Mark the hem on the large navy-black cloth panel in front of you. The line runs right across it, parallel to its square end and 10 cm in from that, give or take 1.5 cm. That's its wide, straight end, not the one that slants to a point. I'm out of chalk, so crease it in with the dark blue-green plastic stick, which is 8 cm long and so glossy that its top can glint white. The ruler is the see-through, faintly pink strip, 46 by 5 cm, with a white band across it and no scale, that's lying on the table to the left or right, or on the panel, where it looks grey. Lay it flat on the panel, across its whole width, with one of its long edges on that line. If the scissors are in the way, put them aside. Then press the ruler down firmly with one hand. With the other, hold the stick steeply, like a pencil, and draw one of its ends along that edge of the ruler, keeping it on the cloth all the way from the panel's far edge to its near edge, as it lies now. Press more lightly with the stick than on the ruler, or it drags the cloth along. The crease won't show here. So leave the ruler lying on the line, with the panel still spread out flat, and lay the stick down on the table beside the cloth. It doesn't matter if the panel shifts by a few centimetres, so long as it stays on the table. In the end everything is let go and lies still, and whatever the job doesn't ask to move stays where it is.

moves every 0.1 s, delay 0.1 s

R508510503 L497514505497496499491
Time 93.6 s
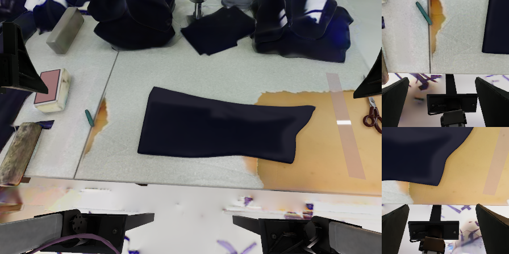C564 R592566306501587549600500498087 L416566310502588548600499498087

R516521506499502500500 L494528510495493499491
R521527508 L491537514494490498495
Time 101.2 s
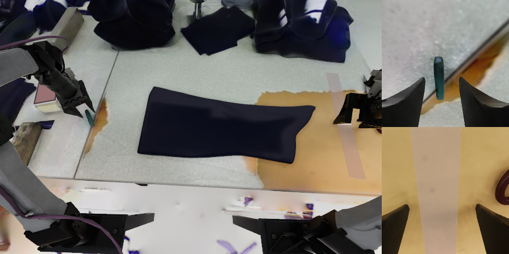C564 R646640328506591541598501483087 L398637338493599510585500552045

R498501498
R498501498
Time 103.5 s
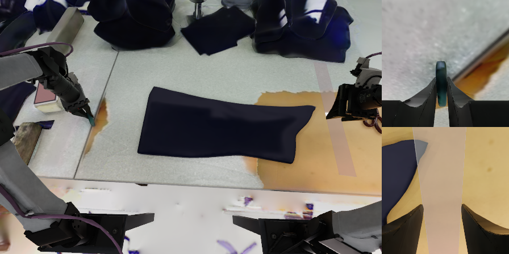C564 R624628327501593538599504487049 L399641336494599509585500552012

R470488500503503497490 L514467504506505499490
R471489500503504496490 L519465509511508500490
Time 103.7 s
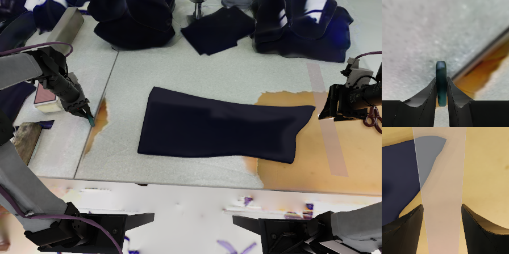C564 R615627328500593538599504489049 L400639335494599509586500551012

R468490499503504496490 L523468514515510499490
R460490498503503496490 L527469514516512498490
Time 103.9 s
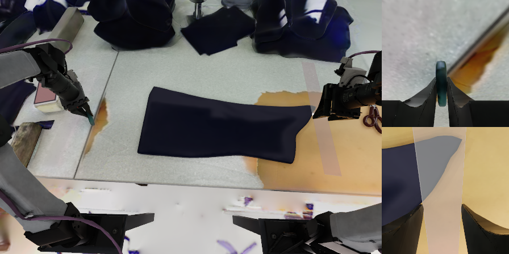C564 R611628328502593537599503488049 L402637337494599514587498549012

R470489499503503497490 L523473511513510498490
R472489499503504497490 L523475510513510498490
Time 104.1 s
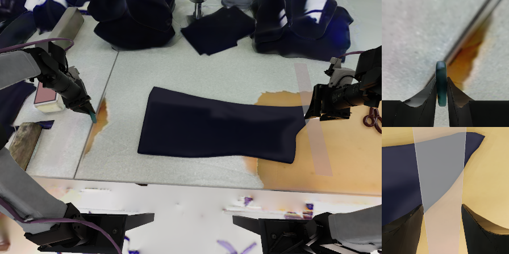C564 R603627328500593538599503490049 L405635338496598520589495545012

R469491499503504497490 L524477511514511498490
R462492498503504497490 L527476511515512498490
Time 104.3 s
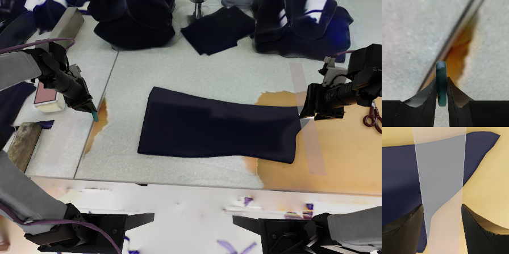C564 R599627328501593537599503489049 L407634339496597525591493541012

R470491499504503497490 L523476510513511498490
R472490499504505497490 L523476509513511498490
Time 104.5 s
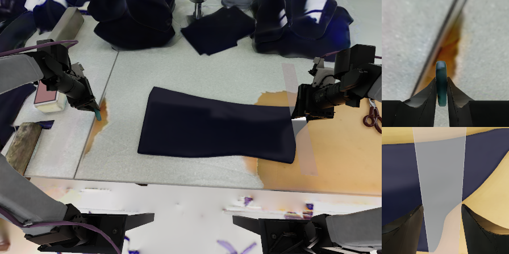C564 R592628328500593537600503491049 L410633341498595530593490537012

R470490500504505497490 L524476510514512498490
R462491500504504497490 L528475511516513498490
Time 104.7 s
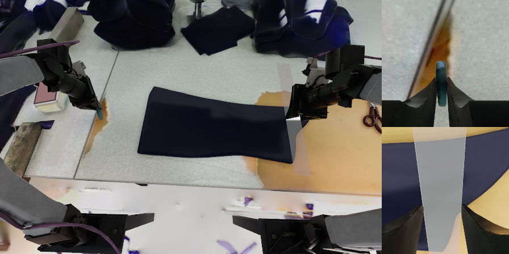C564 R587628328501593537599503490049 L411633342500594535594488533012

R472491499504504497490 L524476509513511498490
R473491499504505497490 L524475508513511498490
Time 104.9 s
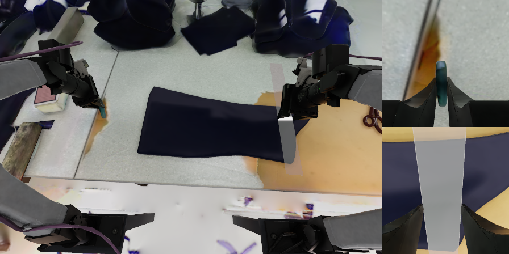C564 R580628328500593536600503492049 L415632343502591541595486527012

R471491500504505497490 L525476510514512498490
R463491500504504497490 L529475510515513497490
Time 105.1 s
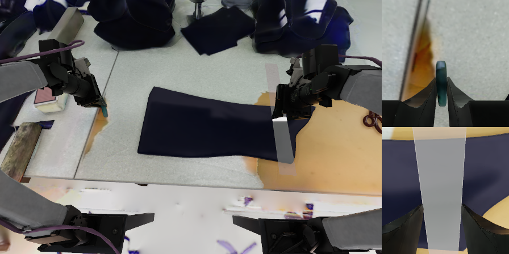C564 R575628328501593537600502491049 L416631345504589545596484523012

R473491500504504498490 L525476508512511498490
R474492502504505498490 L525476507513511498490
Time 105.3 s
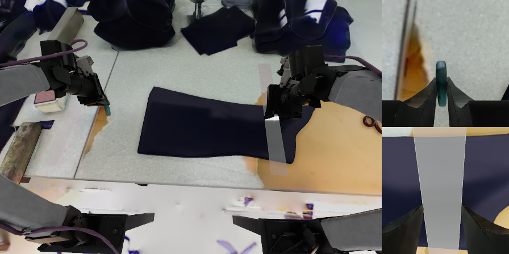C564 R568628327500593537600502493049 L419630346507587550597482518012

R471492503504505497490 L525475509515512498490
R463492504504504497490 L529474509516513497490
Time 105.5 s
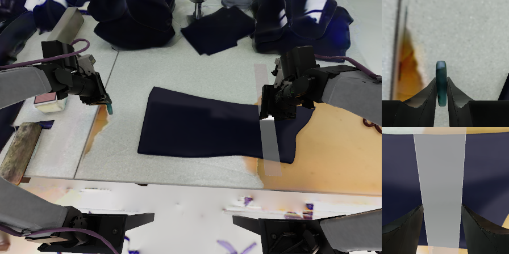C564 R566628327501593537600502492049 L421630347508584553597481515012

R471492506504504498490 L525475507513511498490
R472493507504505498490 L525476506512512498490
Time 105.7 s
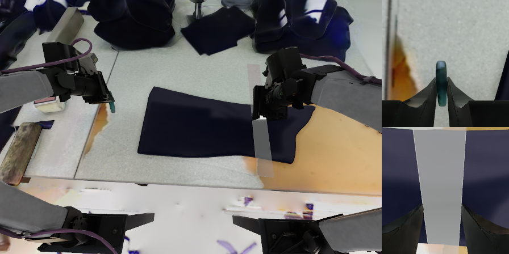C564 R559628327501593537600502493049 L424629349511581558597480509012

R470494507504505497490 L526476507514513498490
R462494507504504497490 L529474509516514498490
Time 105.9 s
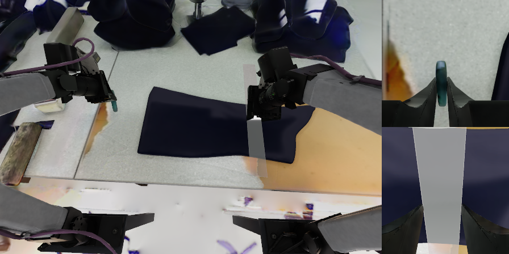C564 R553628327501593537600501492049 L426628350514577562598479504012

R471494506504504498490 L526475505513512498490
R472493507504504498490 L526475505512512498490
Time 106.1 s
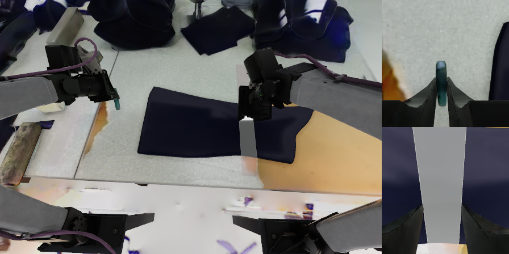C564 R545628327501593537600501494049 L429627351518573566598478498012

R469493508504504498490 L527474507514512498490
R461493509505504498490 L530473508516514498490
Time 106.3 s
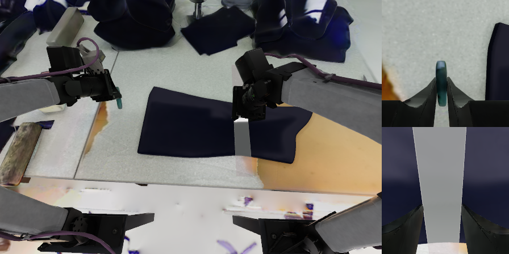C564 R541628327502593536600501493049 L432626353521570569597478493012

R470493507505503498490 L525475504513512498490
R471493507505504498490 L526476504512512498490
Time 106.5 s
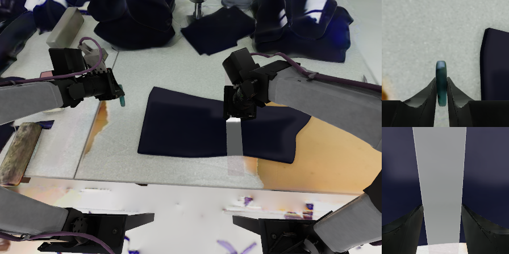C564 R534629327501593536600501495049 L435625354524566571597478487012

R468493507505504498490 L527475506514512498490
R460494508505504499490 L531473507516514498490
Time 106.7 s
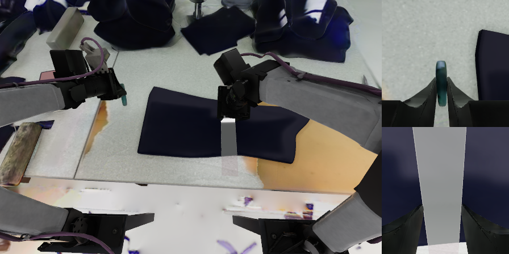C564 R530628328502593536600500494049 L437624356527561574596478483012

R469494506505503499490 L526477503512512499490
R470494507505504499490 L528479503512512499490
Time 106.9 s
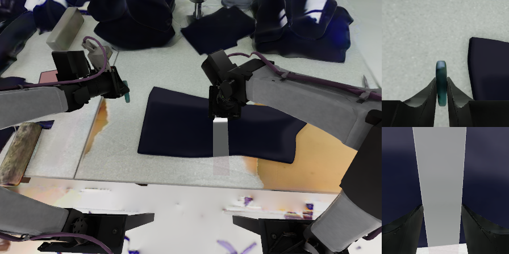C564 R523629327501593536600501495049 L440623357531557576595479477012

R468493507505504498490 L532479506514513499490
R459493508505503498490 L536481507514514499490
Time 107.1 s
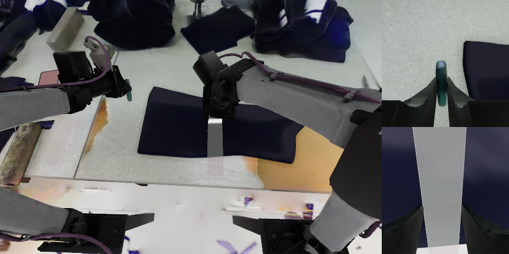C564 R519629328502593536600500494049 L443620359534551579594481472013

R468494506505503499490 L530487503509512499490
R469496507505503499490 L534495504507511499490
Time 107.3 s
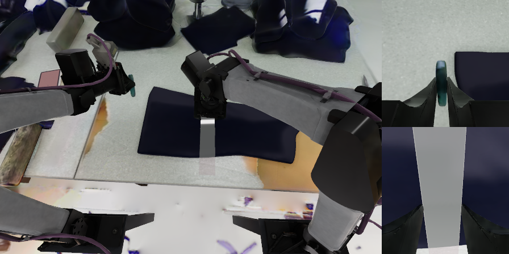C564 R511629327501593536600500496049 L447618360538545581592482466013

R468498507505504499490 L540501508507510499490
R463500509506504499490 L546503510507511499490
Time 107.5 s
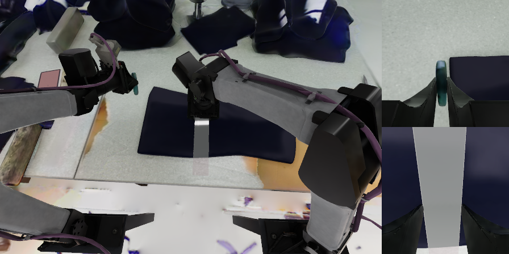C564 R507629328502593536600500495049 L451618362541542581591484462013

R469500505505503499490 L537501508505508500490
R474501505505503499490 L522493507504505500490
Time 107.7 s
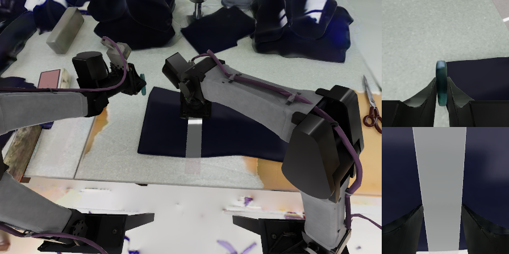C564 R500631328502593536600500495049 L457622362545542579589483458013

R480501507506503499490 L512484508505503499490
R482502507506503499490 L509480509506502499490
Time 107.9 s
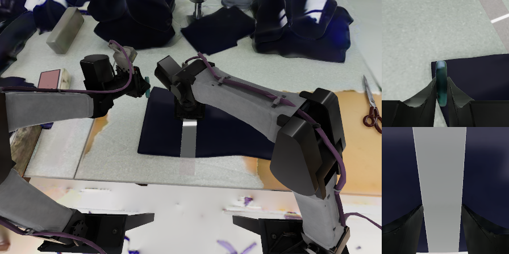C564 R497632329502593536600500495049 L458623362546543578589483457013

R484502505505502498490 L509481509506502499490
R486501504505502498490 L509481509505502499490
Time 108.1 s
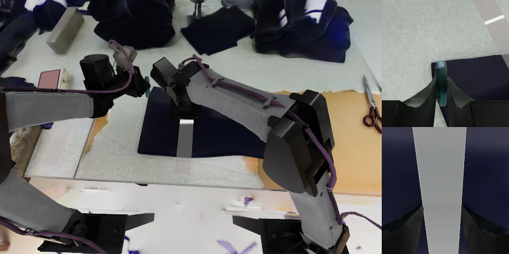C564 R494634328502593536600500495049 L458623362546542578589484457013

R488499505505502499490 L508482508505502499490
R490498505505503499490 L508485506504502500490
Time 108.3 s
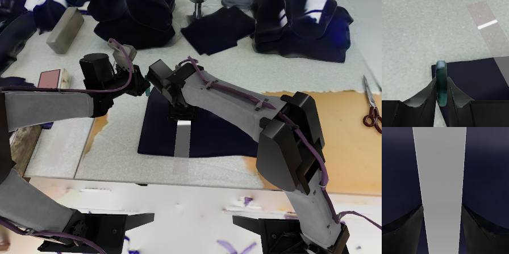C564 R492635328502593536600500495049 L459621363546540579589484456013

R491497505505503499490 L506491503
R491498505505502499490 L503494501
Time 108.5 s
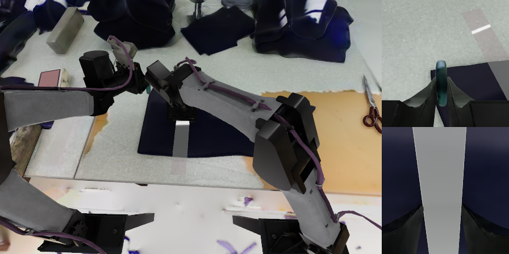C564 R491635329502593536600500495049 L460619364547539579588485455013

R491499504505502498490 L501496501
R493498504505502498490 L500498500
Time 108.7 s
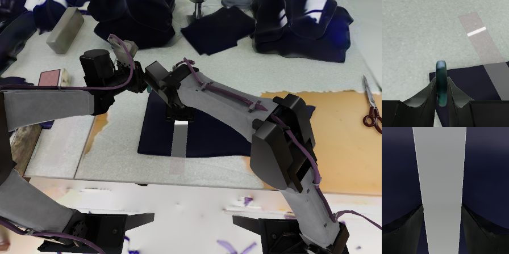C564 R490636329502593536600500495049 L460619364547539579588485455013

R495496504505502498490 L500498500
R497496504505502498490
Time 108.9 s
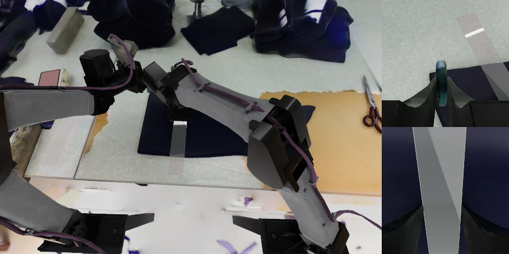C564 R489636329502593537600500495049 L460619364547539579588485455013

R498496504505502498490
R499496504505502498490
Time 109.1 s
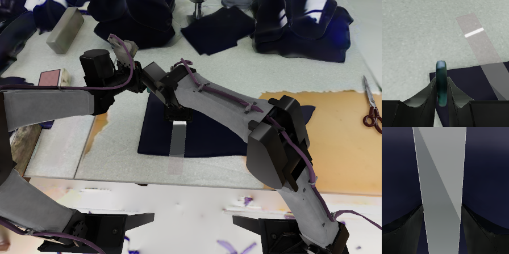C564 R489636329502593537600500495049 L460619364547539579588485455013

R499496504505502498490 L500498500
R499496503504502499490 L500498500
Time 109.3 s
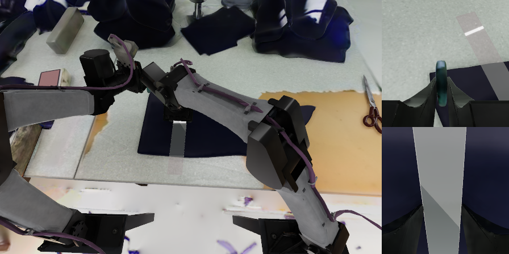C564 R489636329503592538600499494049 L460619364547539579588485455013

R499497503503501499490
R500498502
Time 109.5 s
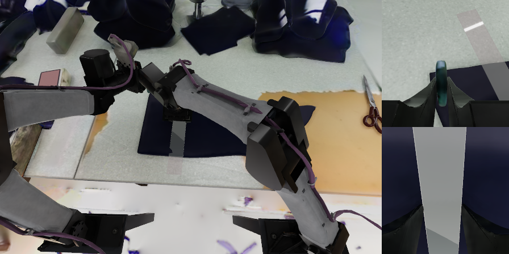C564 R489635329504592540600499493049 L460619364547539579588485455013

R500499502
hold
